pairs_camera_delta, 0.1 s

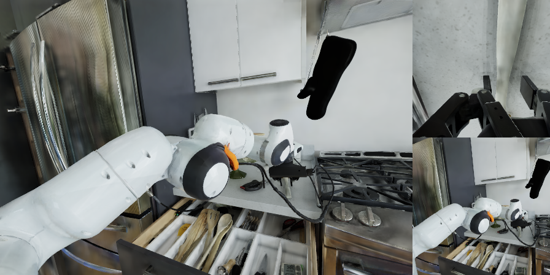R 379 216 875, 31 80 52, -91 10 40, 37. Camera 416, -9 -98 -17

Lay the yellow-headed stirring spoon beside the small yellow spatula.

position x=+4 y=+4 z=+1 rotation rx=-1.2 ry=+0.2 rz=-0.1 grip=+1
